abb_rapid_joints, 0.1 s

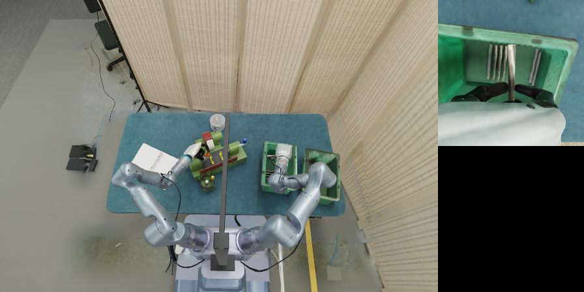R joints 58 -62 17 -116 7 77 -54, 452 -297 195, 3 0 -100, 100 0 3, 9, tips 1 107 99, -20 120 130, -26 79 87, -42 75 79, -59 69 78. L joints -57 -66 -12 -110 30 49 -3, 445 93 210, -1 -78 -62, 99 -11 13, 22, tips 2 93 115, 21 117 144, 30 69 105, 44 68 91, 58 62 77. Camera -152 -7 1407, 48 3 -88, 3 -100 -2
T_ROB_R: MoveAbsJ [58.0,-61.6,17.0,-116.5,6.7,77.1,-54.2], vmax, fine, tool0;
T_ROB_R: g_MoveTo 8.9;
T_ROB_R: Set_thumb [1.2,106.9,98.8];
T_ROB_R: Set_index [-19.8,120.2,129.6];
T_ROB_R: Set_middle [-26.0,78.6,86.8];
T_ROB_R: Set_ring [-41.6,74.5,78.7];
T_ROB_R: Set_little [-58.9,69.0,77.6];
T_ROB_L: MoveAbsJ [-57.0,-65.7,-11.9,-109.8,30.4,48.6,-3.3], vmax, fine, tool0;
T_ROB_L: g_MoveTo 22.3;
T_ROB_L: Set_thumb [1.7,93.0,114.8];
T_ROB_L: Set_index [21.0,117.3,144.0];
T_ROB_L: Set_middle [29.7,68.6,105.3];
T_ROB_L: Set_ring [44.0,68.0,90.9];
T_ROB_L: Set_little [58.1,62.1,76.6];

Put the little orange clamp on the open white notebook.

T_ROB_R: MoveAbsJ [57.9,-60.7,17.0,-113.5,10.5,72.2,-55.7], vmax, fine, tool0;
T_ROB_R: g_MoveTo 0.0;
T_ROB_R: Set_thumb [1.0,106.8,99.2];
T_ROB_R: Set_index [-19.8,120.0,129.5];
T_ROB_L: MoveAbsJ [-57.7,-62.5,-9.8,-105.9,32.5,43.4,-1.9], vmax, fine, tool0;
T_ROB_L: g_MoveTo 0.0;
T_ROB_L: Set_thumb [1.7,93.0,114.9];
T_ROB_L: Set_middle [29.7,68.6,105.2];
T_ROB_L: Set_little [58.1,62.1,76.5];
